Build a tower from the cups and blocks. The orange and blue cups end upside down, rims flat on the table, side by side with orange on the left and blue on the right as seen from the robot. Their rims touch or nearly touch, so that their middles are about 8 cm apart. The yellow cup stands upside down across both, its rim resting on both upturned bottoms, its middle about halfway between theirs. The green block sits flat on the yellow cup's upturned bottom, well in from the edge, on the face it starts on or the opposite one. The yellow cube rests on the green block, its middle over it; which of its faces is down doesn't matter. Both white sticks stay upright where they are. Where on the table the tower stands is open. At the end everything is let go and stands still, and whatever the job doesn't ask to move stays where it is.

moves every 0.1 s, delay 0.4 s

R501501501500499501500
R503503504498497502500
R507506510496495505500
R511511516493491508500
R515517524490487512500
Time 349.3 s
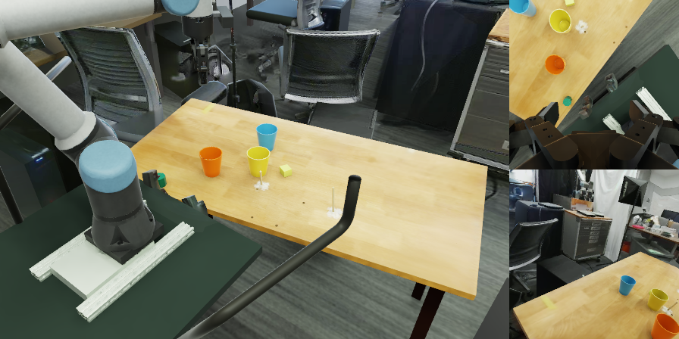C537 R467621507499600498522498402085

R518525531487483515500
R521534539485479519500
R521544546483476521500
R521555552481474523500
R518567557480472525500
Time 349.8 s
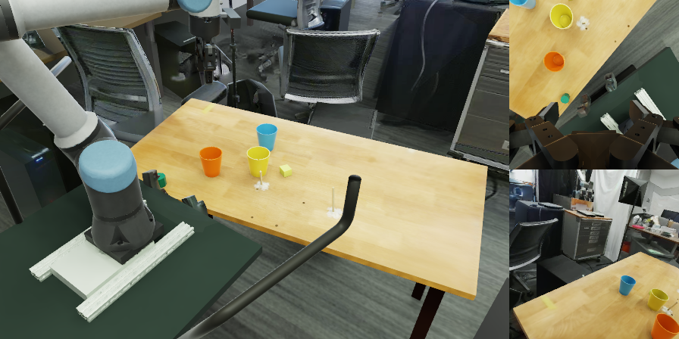C537 R470623510493600493529495404085

R514578559478471526500
R508588560478470527500
R501597559477470527500
R494604555477471527500
R488608550478472526500
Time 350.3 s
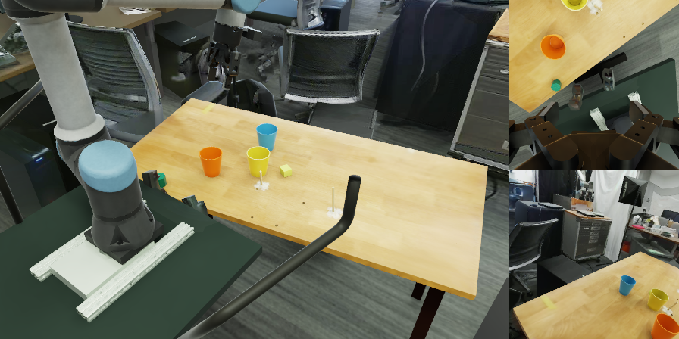C537 R476637524477593472553488416085

R482608543479474525500
R478604535480476523500
R476597527482478521500
R476586520484481518500
R478571514487485515500
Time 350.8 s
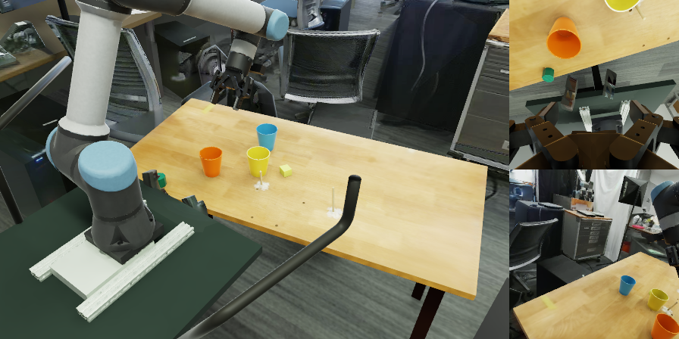C537 R477665542467575443579489439085

R482553508490489511500
R488534504493493507500
R492520502496496504500
R495510500498498502500
R497505499
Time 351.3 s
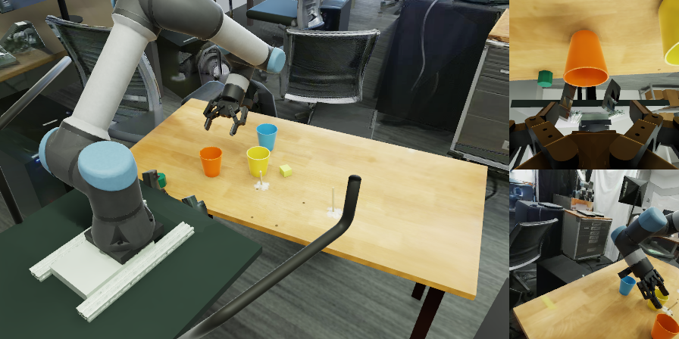C537 R471692550467557424591497459085

R498503499
R498502499
R498502499
R499501499
hold
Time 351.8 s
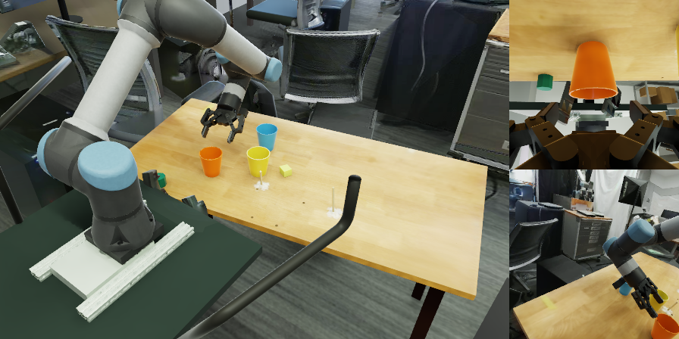C537 R469698551469552421593500463085

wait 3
R499503499
R499506498
R499512496
R498516494
R499514495
R498516494
R498517493
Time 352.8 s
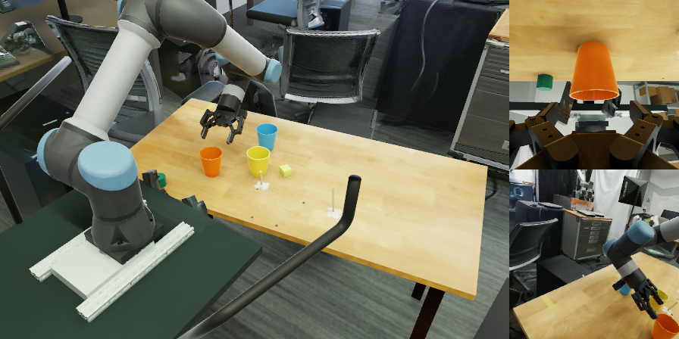C537 R468699551469552420593500463085

R499514494
R499516493
R499517492
R499514493
R499515491
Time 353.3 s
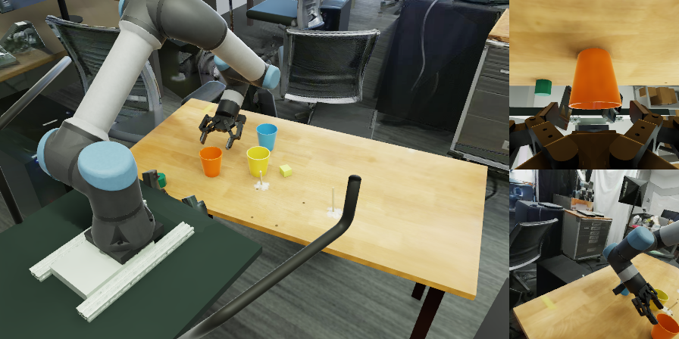C537 R467704549469552420593500463085

R498515490
R499512492
R498513490
R497514488
R498512490
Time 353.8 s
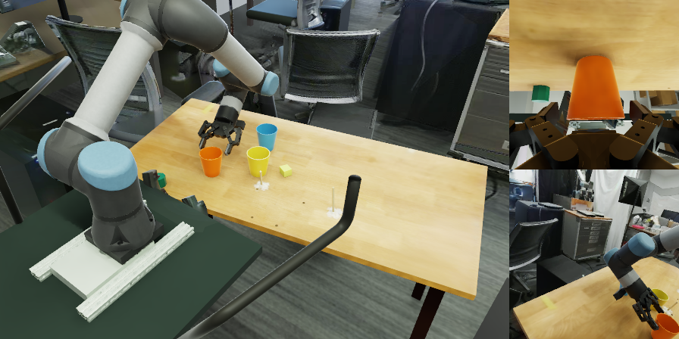C537 R466708547469552420593500464085

R498511490
R498509490
R498507492500500500460
R499506493500500500460
R500503496500500500460
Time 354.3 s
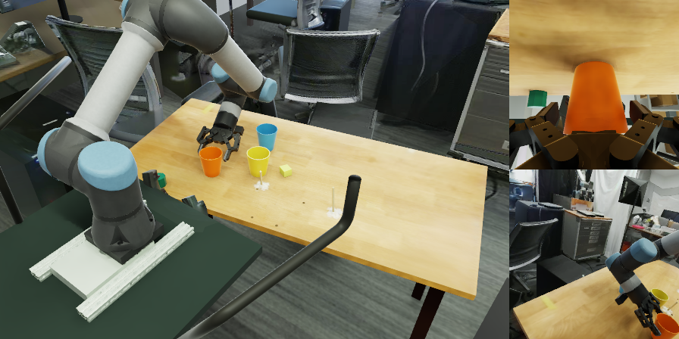C537 R465712544469552420593500464085

R501502498
R502501499500501500460
R502501499500501500460
R502498500504501498460
R502495502508501497460
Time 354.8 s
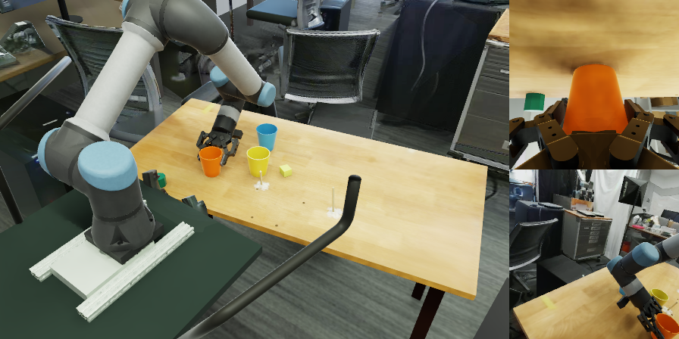C537 R464714542469551420593500464070

R501491507515501494490
R501488512521500492490
R502488512520500492490
R502489516522500491490
R502489519524500490490
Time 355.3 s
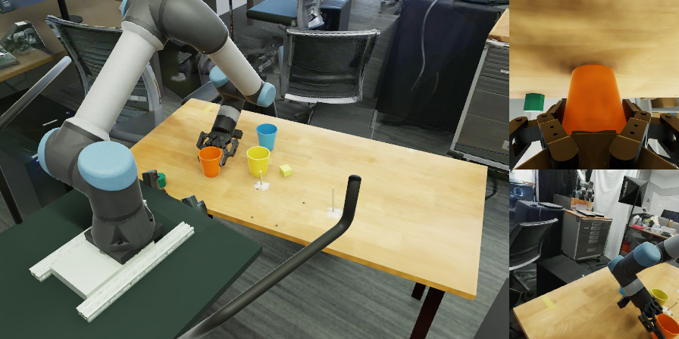C537 R464714541469553421593500464067

R502491518521501491490
R501492521523501491490
R501492523524500490490
R501493521521500492490
R501493523523500491490
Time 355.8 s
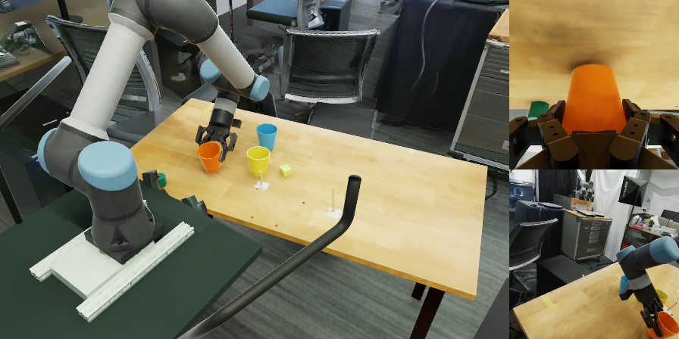C537 R464712545474571434593500464067

R501494523524500490490
R501494521521500491490
R500495521521500491490
R500494521521500491490
R500495521521500492490
